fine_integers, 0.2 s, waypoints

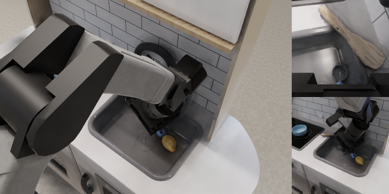R 438 8 33, 26 47 -84, 96 -25 15, 32. Camera 101 -221 677, 48 37 -80, 62 -79 0
43847,847,3263,-21995,-17737,-7583,3213

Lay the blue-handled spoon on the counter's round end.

43921,369,1731,-22327,-17848,-7339,3191
